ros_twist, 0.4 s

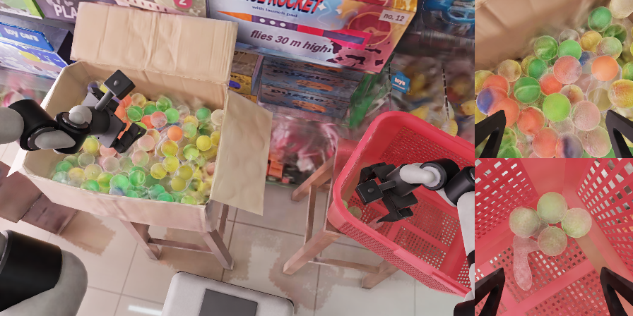R 422 -293 748, -25 28 -93, 82 57 -5, 89. L 432 290 891, 56 -22 -80, -48 -87 -11, 89. Camera 115 -45 1558, 39 11 -91, 24 -97 -1

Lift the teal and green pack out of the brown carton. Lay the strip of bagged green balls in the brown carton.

right_twist: {linear: {x: 0.000, y: 0.000, z: 0.000}, angular: {x: 0.00, y: 0.00, z: 0.00}}
right_gripper: {position: 0.089}
left_twist: {linear: {x: -0.077, y: 0.163, z: -0.043}, angular: {x: 0.38, y: 0.25, z: 0.59}}
left_gripper: {position: 0.089}
